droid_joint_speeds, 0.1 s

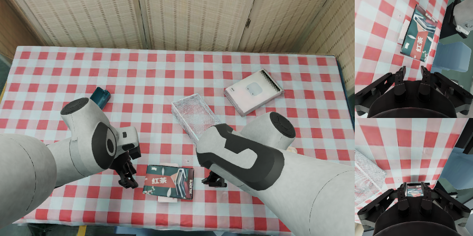R joints 21 -10 -3 -166 48 145 20, 281 -97 100, -16 40 -90, -99 -5 15, 45. L joints 13 -4 -25 -162 -33 136 42, 261 138 80, -35 -28 -89, -87 -27 42, 45. Camera 145 -18 869, 38 2 -92, 3 -100 -1

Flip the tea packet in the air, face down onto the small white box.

[-0.05, 0.04, -0.43, 0.04, 0.41, -0.48, -0.72, 0.47, 0.20, 0.30, 0.19, 0.21, -0.17, -0.37, -0.03, 0.47]
